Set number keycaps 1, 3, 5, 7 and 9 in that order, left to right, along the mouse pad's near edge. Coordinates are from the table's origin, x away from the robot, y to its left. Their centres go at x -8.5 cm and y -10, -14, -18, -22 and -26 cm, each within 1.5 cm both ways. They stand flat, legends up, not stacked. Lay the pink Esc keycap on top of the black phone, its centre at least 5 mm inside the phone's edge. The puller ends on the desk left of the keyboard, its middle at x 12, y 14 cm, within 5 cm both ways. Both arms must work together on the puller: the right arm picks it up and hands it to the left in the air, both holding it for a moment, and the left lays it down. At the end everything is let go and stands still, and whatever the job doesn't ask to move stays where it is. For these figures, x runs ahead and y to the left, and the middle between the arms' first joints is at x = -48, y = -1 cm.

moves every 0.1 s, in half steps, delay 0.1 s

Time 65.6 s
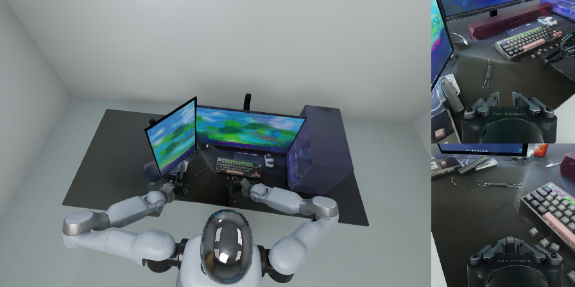C557 R527852395446571546564499577016e633751318 L472833390553563556574497433025e370732296

R542496452500494500490
R538494453500494500490
R544494450500494500490e535490443
R542496450e531492443
R542500450498496500490
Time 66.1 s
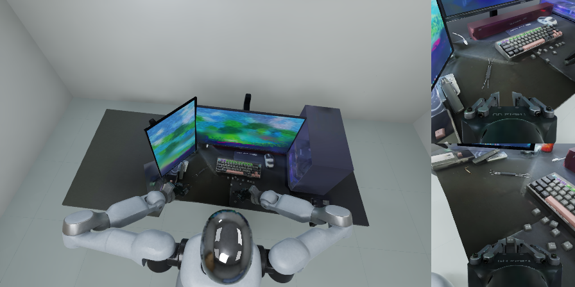C557 R537852384444571543560499580016e641747307 L472833390553563556574497433025e370732296

R536498451500494500490
R539500459500496500490
R525498470
R518508480500498500490
R511514485
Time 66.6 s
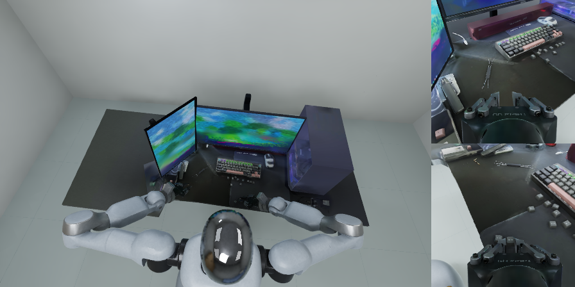C557 R545852373442571541557500582016e646744297 L472833390553563556574497433025e370732296

R513520487
R513518489500498500490
R511514491
R511512493
R506512495
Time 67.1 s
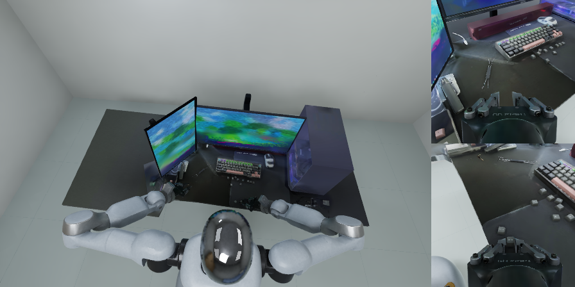C557 R547855370441570540556500583016e646744296 L472833390553563556574497433025e370732296

R504512500
R502514502
R498512500e498514498
R500508500500500498516e500512496
R500502502500500500516
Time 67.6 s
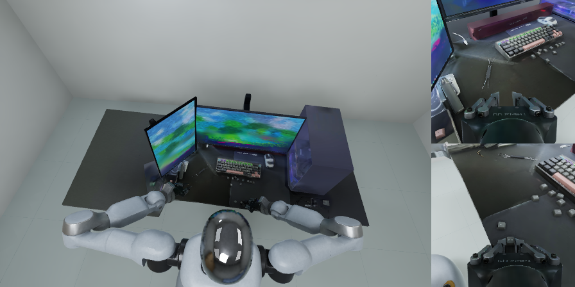C557 R548858370442571540556500583018e646746295 L472833390553563556574497433025e370732296

R500500502500500500512
hold
hold
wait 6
R508488495
R513476491
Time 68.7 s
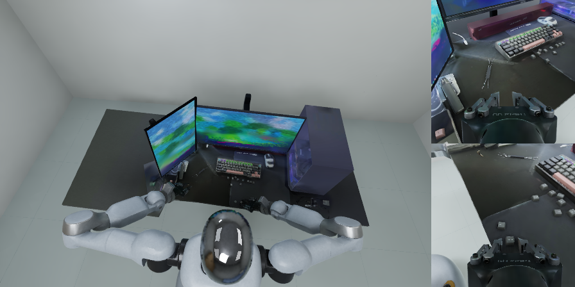C557 R548858370442571540556500583030e646746295 L472833390553563556574497433025e370732296

R503458508500498500500
R488448529500494500500
R475458554502492502500
R470480567502492502500
R475494558
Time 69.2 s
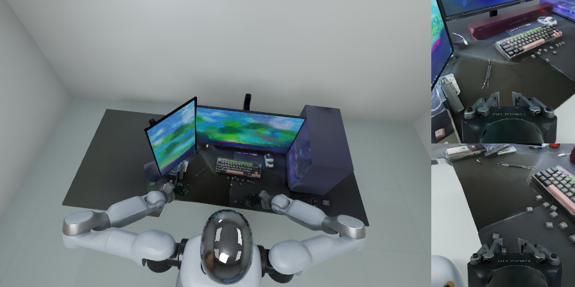C557 R547850376440571537553500585030e646744296 L472833390553563556574497433025e370732296

R479496560502496500500e479524536
R477498556500494500500e479526536
R478498552
R485500535500496500500
R486502527
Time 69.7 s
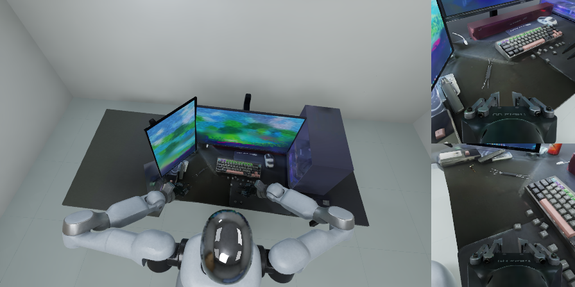C557 R541850390439571535549500587030e640748307 L472833390553563556574497433025e370732296

R488502527502496500500
R488502521
R490502519
R489500515
R491500513500498502500
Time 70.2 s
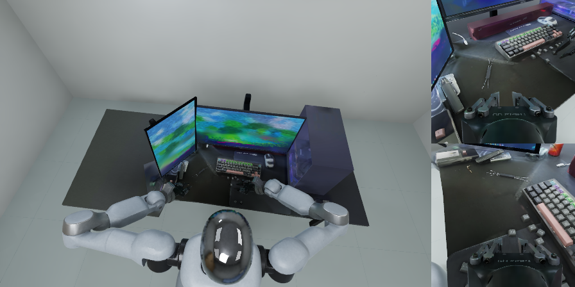C557 R539851395439571534548499588030e638750311 L472833390553563556574497433025e370732296

R493500511
R493500511
R491500509500498500500
R491498507
R494498505
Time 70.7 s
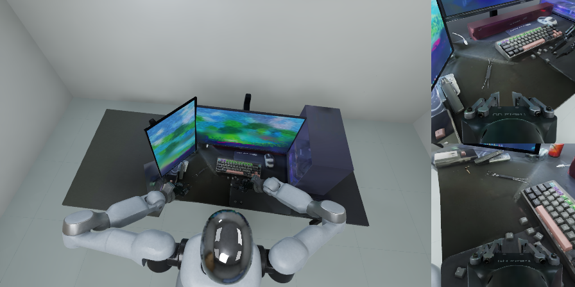C557 R538851397438571534547499588030e636751314 L472833390553563556574497433025e370732296

hold
hold
R496498500
R496498500
R498498500
hold
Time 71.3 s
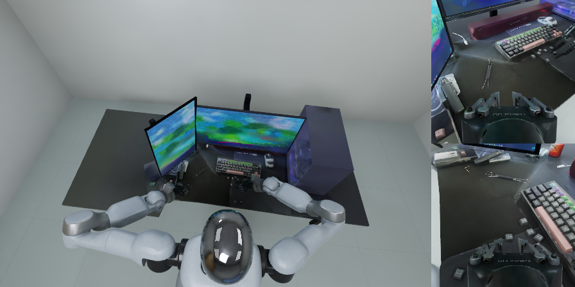C557 R537851398438571533547499588030e635751314 L472833390553563556574497433025e370732296

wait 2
R492510503500498500500
R485520507
R484528505
R488532503
R492528503
R492524501
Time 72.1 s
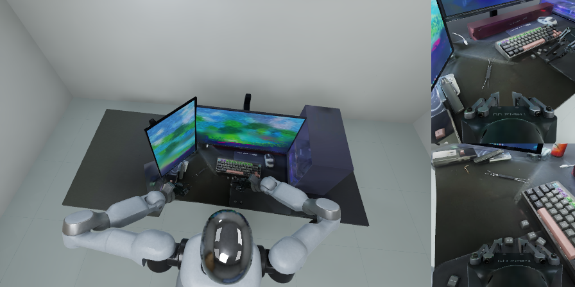C557 R534856400437571533546499589030e632753317 L472833390553563556574497433025e370732296

R496516500
R498514498
R500510498500498500479
R500508496498498500479
R502506496498500500485
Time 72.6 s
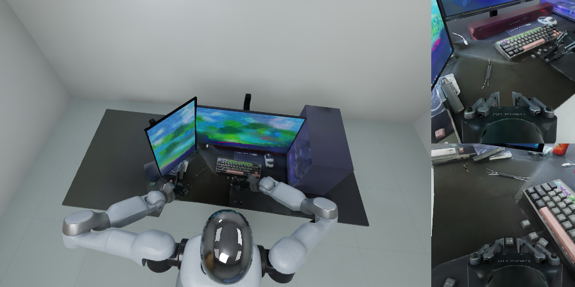C557 R533857400437570533545499589016e631755319 L472833390553563556574497433025e370732296

R502506496500500498494
R502506496500500498494
R502506496498500500494
R502496496
R502486498
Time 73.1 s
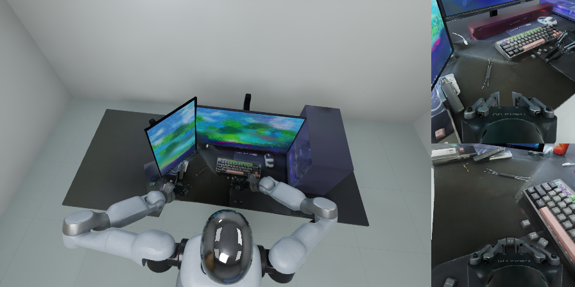C557 R533857400437571532545500589016e631754319 L472833390553563556574497433025e370732296

R502474498
R500462502
R498472504
R498486504e505504492
R500496502e503508492
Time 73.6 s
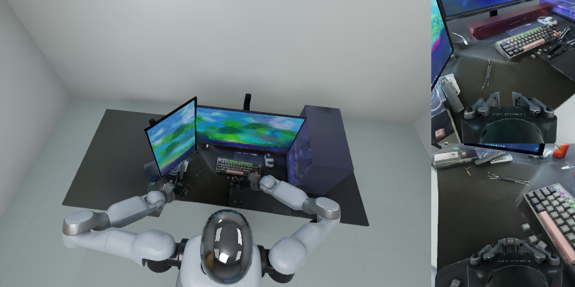C557 R533853400437571532545500589016e632753318 L472833390553563556574497433025e370732296

hold
hold
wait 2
R515496483502504500490
R529496465502508500490
R540500446500512500490
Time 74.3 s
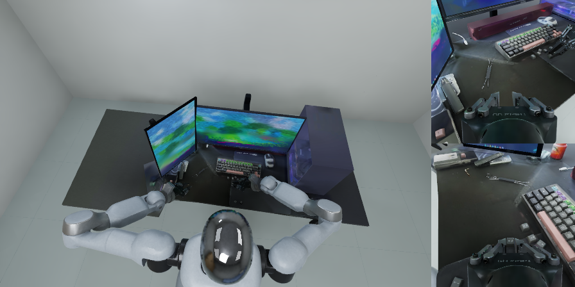C557 R536852397438571535548499588016e635752313 L472833390553563556574497433025e370732296

R541500440498512500490
R535500445498508500490
R536500447498510500490
R539498442500512500490
R537500443498510500490e526492433
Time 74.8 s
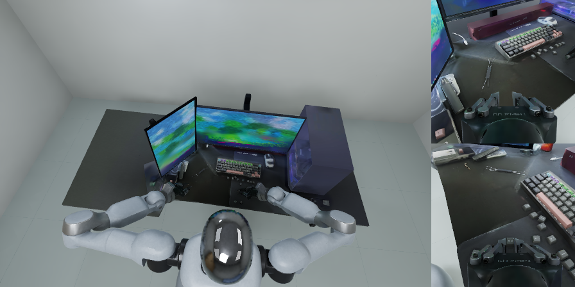C557 R546851386442571540556499583016e643749301 L472833390553563556574497433025e370732296

R537502445498510500490e523492436
R536500451500510502490
R532502455500508500490
R523504468500506500490
R514510477500504500490
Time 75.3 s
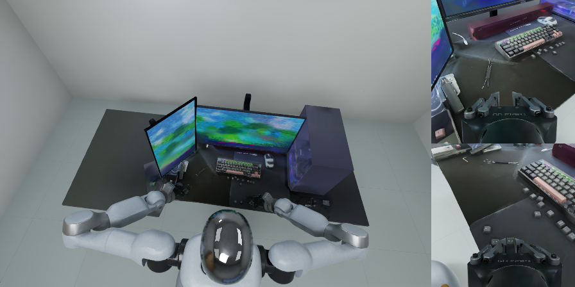C557 R555852374445571545563499578016e648746287 L472833390553563556574497433025e370732296

R512520481500504500490
R511520483498504500490
R511518485
R509514491500504500490
R509514491
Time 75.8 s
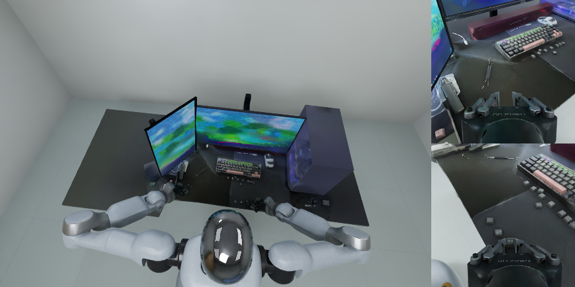C557 R557855370446570547565500576016e649746284 L472833390553563556574497433025e370732296

R505514494
R504514498
R502514500
R500514498
R500510500500500498516
